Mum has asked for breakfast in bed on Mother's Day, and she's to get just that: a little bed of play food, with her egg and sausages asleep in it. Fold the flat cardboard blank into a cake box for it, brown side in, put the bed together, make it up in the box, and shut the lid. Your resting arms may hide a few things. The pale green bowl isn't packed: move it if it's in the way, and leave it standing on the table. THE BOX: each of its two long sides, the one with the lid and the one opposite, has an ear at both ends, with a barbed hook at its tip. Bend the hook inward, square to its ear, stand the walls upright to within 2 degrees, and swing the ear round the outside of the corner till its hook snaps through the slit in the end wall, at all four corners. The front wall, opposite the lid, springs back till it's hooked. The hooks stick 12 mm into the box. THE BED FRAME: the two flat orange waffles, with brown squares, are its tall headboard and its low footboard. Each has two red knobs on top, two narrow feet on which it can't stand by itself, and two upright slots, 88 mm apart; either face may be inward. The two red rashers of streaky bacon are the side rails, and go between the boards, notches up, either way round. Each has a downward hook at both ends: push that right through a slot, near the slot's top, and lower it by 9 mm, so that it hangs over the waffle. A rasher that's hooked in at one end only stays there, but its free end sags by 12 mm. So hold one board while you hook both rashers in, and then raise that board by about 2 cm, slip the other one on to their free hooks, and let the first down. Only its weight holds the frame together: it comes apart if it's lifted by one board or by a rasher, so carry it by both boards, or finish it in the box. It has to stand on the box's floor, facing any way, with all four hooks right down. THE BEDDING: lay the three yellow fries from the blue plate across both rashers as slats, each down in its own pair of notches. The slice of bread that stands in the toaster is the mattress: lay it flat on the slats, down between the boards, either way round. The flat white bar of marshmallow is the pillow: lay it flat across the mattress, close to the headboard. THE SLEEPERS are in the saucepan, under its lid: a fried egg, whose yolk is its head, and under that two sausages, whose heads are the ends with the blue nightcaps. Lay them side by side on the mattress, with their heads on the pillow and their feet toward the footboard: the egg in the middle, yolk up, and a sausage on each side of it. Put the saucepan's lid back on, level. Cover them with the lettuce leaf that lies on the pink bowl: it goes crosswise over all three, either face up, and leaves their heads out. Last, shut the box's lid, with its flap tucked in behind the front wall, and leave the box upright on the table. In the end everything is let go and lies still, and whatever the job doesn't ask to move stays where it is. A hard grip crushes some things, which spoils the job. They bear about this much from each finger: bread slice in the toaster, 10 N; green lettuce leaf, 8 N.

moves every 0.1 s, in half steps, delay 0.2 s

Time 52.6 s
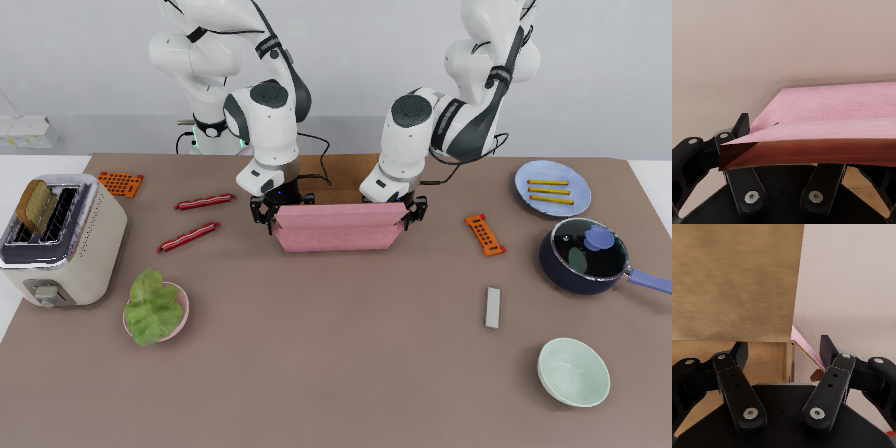C554 R475708392503598481400502494070e418591495 L536706395501600500400501501070e598595487

R484482516500506506460 L492494510502492504460
R486484514498504504460 L494496508500494502460
R490488510498502504460 L494498508500496502460
R496496506498502502461 L492500506500498502462
R502500502500500500470 L492500504500500502472
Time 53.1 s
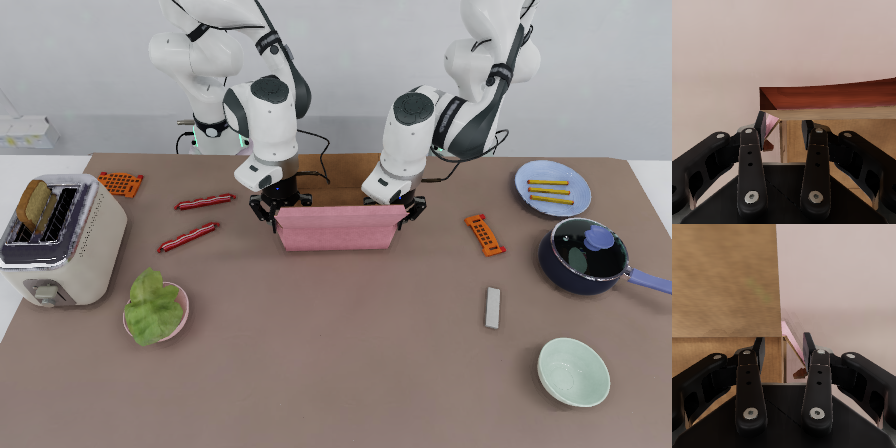C554 R473706393500598481400500497034e418591497 L536705395501600500400501498033e598595488

R506502498500500498481 L492502500500500502487
R500500500500500500500 L500500500
R500500500 L500500500
hold
R500500500500500500514 L500500500500500500514
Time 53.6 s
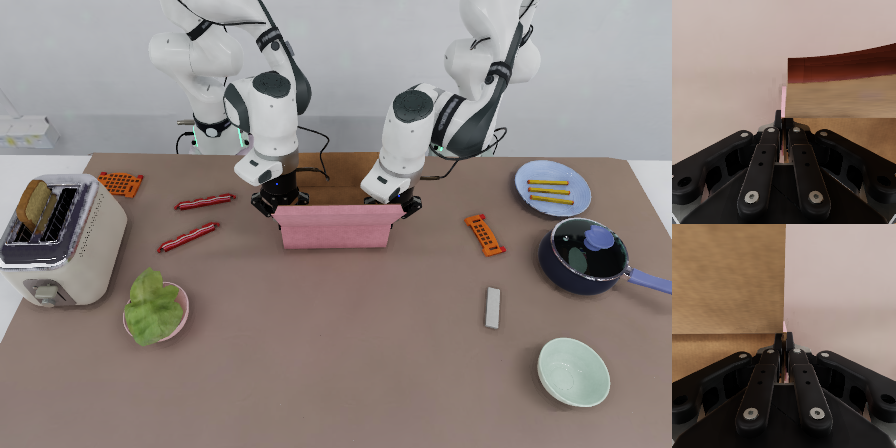C554 R472705394499598480400498497006e418591500 L535705397500600500400500497006e598595488

hold
hold
R500500498500500500491 L502500498500500500490
R500500496500500500486 L504500498500500500486
R498502496500500500486 L504500498500500500487
